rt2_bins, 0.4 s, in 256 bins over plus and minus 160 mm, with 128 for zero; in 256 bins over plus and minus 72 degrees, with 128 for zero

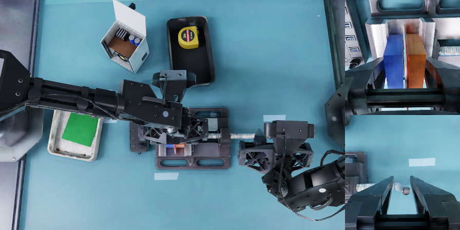R -43 -198 87, 67 -3 -74, -4 -100 1, 22. L -42 20 68, 0 0 -100, -2 -100 0, 46. Camera -152 4 806, 22 3 -98, 0 -100 -3

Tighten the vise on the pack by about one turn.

0 128 128 128 128 126 129 255 128 128 128 128 128 128 249
